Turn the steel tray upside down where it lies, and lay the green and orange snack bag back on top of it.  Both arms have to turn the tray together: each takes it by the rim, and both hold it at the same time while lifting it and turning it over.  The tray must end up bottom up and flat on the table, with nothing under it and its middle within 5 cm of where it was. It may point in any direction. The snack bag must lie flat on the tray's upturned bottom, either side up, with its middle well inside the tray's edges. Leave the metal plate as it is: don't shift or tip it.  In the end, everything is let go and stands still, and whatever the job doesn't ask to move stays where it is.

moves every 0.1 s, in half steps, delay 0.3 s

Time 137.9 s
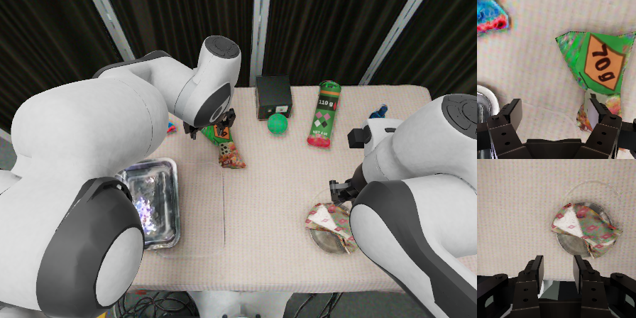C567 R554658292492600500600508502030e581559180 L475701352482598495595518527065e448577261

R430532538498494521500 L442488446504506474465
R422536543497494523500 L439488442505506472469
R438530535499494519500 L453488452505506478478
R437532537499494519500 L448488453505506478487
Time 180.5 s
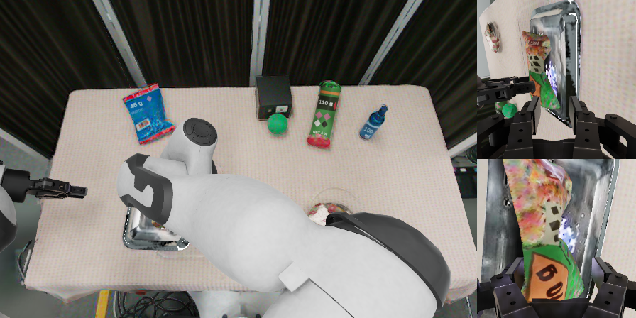C567 R445710315458591495410458488065e522582243 L399694306583556506444583505030e417575254

R503488493
R503488493
R503490493
R503492493
R503492493
R505492493
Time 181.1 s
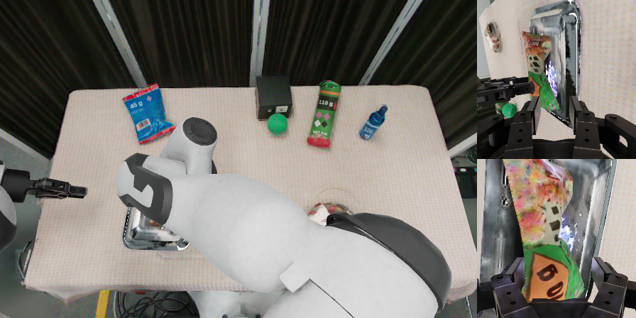C567 R444710315458591495410458489065e522582243 L399694306583556506444583505030e417575254

R505492493
R505492493
R505492493
R505492493
R505492493
R506494492
R508498492
R508500492
R509502495
R508502497
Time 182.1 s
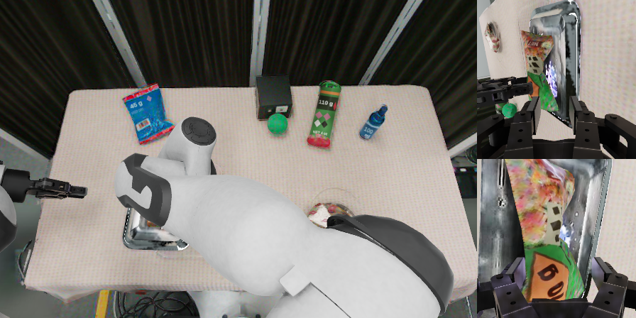C567 R444709315458591496410458490065e522582242 L399694306583556506444583505030e417575254

R508502497
R505502498
R505502498
R506502496
